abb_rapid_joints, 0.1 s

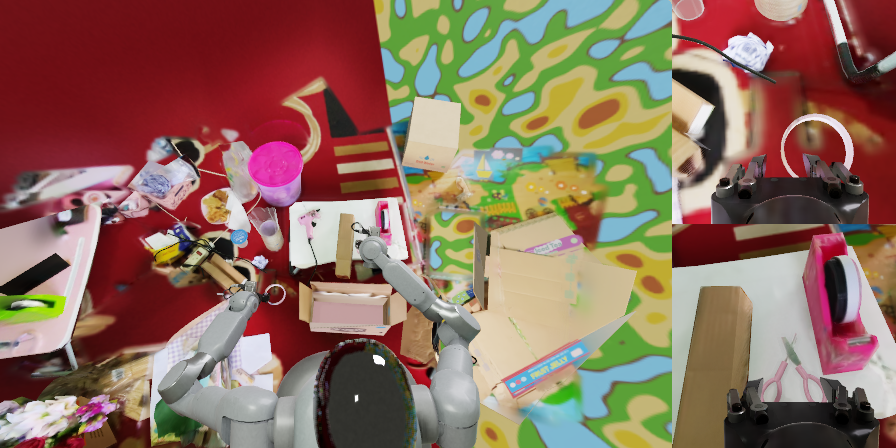R joints -17 68 -20 84 105 -39 76, 615 -113 271, 47 -5 -88, -13 -99 -1, 66. L joints 43 -42 17 -73 -67 36 -12, 475 359 52, 38 -4 -93, -10 -99 0, 42. Camera 43 35 1579, 46 -1 -89, -3 -100 0
T_ROB_R: MoveAbsJ [-17.0,68.1,-20.4,83.5,104.8,-38.7,76.1], vmax, fine, tool0;
T_ROB_R: g_MoveTo 66.1;
T_ROB_L: MoveAbsJ [43.2,-41.8,16.9,-72.8,-66.7,36.3,-12.1], vmax, fine, tool0;
T_ROB_L: g_MoveTo 41.7;

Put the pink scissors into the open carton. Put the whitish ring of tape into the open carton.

T_ROB_R: MoveAbsJ [-16.7,68.1,-21.7,81.9,104.0,-38.4,74.7], vmax, fine, tool0;
T_ROB_R: g_MoveTo 65.6;
T_ROB_L: MoveAbsJ [41.7,-40.9,20.2,-72.9,-69.5,34.8,-13.0], vmax, fine, tool0;
T_ROB_L: g_MoveTo 40.3;
